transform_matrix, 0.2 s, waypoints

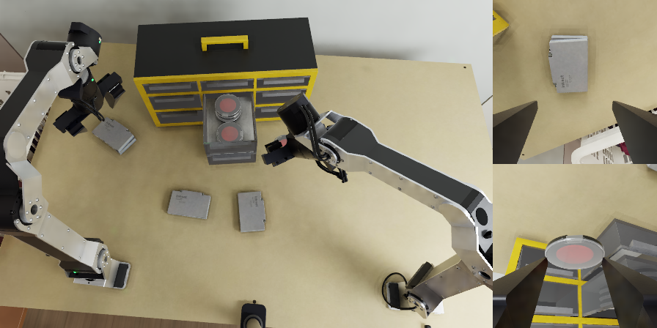R 304 -47 118, 43 25 -87, -50 87 0, 59. L 334 395 134, 13 22 -97, -83 55 1, 77. Camera -45 22 794, 40 3 -92, 7 -100 0
right matrix: -0.751 -0.501 0.431 0.304 -0.433 0.865 0.252 -0.047 -0.499 0.002 -0.867 0.118; gripper: 0.059
left matrix: -0.536 -0.834 0.133 0.334 -0.805 0.552 0.218 0.395 -0.256 0.010 -0.967 0.134; gripper: 0.077

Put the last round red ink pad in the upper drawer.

right matrix: -0.751 -0.501 0.431 0.304 -0.434 0.866 0.250 -0.047 -0.498 0.001 -0.867 0.118; gripper: 0.053
left matrix: -0.517 -0.846 0.130 0.340 -0.817 0.533 0.221 0.400 -0.256 0.008 -0.967 0.132; gripper: 0.078
